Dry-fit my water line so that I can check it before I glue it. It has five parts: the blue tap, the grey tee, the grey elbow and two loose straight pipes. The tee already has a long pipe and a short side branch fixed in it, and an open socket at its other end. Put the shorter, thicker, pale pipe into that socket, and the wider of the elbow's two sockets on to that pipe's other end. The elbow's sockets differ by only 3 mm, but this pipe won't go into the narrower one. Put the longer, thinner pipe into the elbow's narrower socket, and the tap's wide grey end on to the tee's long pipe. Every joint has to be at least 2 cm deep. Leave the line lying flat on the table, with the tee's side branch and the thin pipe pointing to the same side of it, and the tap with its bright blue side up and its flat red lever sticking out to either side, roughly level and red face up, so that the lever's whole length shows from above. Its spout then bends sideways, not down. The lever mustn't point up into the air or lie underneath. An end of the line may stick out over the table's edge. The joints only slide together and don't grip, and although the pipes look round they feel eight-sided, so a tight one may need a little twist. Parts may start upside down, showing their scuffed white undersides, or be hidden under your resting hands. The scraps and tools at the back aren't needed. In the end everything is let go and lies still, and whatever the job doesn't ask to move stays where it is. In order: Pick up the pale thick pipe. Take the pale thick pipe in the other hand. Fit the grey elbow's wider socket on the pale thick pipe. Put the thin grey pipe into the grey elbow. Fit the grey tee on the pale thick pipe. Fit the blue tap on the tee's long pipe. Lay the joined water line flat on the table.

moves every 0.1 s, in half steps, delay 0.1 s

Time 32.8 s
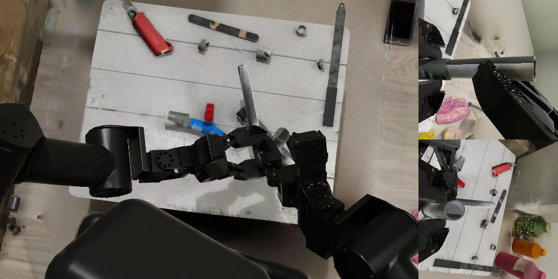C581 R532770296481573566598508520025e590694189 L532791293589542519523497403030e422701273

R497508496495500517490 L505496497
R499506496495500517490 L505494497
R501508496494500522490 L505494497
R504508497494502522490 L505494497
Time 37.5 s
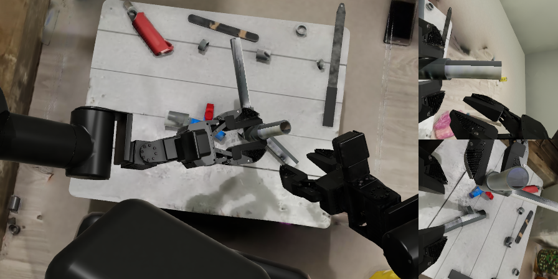C581 R542785287459580543586518548047e596689195 L524771302589537525519519404030e407689281

R497608533501470475500 L432434537546502503490e428458499
R492618532502472479500 L429466521544502503490
R494618532502474481500 L429488513544502503490
R499602523501482484500 L425526491544504503490
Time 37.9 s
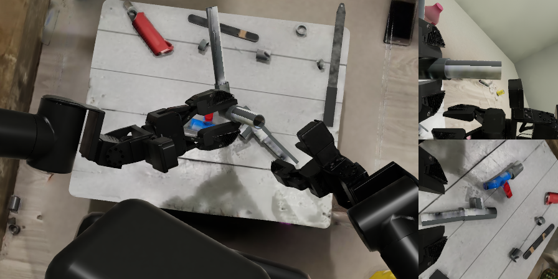C581 R540808295463585538575503566047e586698208 L510762307589528535517551415030e397683281

R502584518499488488500e440532543 L422550480544504503490
R504548509501494494500 L439554474529502504490
R506520501 L464540477517502503490
R510506498 L483522489508500500490
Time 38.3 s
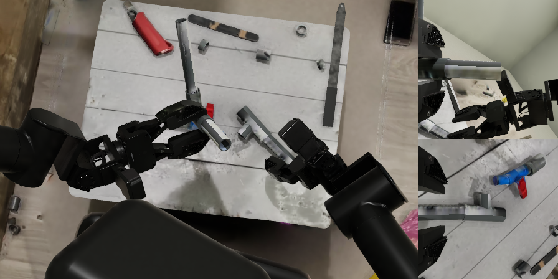C581 R540818298466587536572499570047e577702215 L499770303590520539515569429030e395686278

L487518495504500501490e499514486
L493508495e498508488
L496504501
L496500503
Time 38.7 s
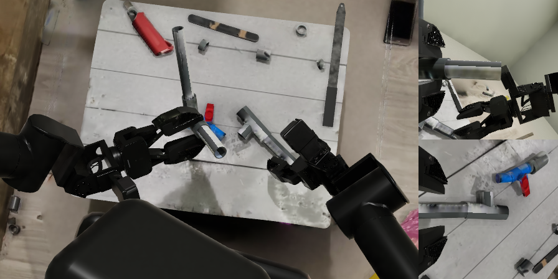C581 R540818298466587536572499570047e577703216 L498772302590520539514571431030e395687276

L496500503
L496502503
L496502503
L496502503
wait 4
R494518509
R489530517502498500500
R493528514
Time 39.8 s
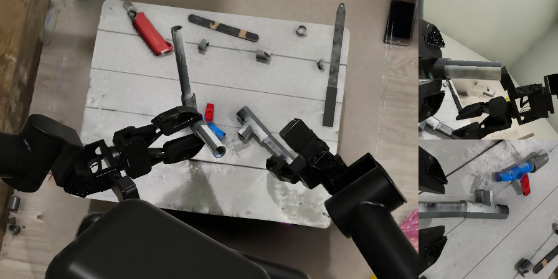C581 R538821300465586537571498570047e574703217 L497772302590520539514571431030e395687276

R500524508
R500522508
R493520508
R499514504
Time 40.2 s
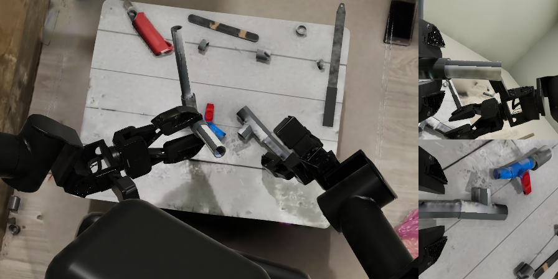C581 R537826302465586537571498570047e569705222 L497772303590520539514571431030e395687276

R502510502
R499510504
R495512505
R495514505
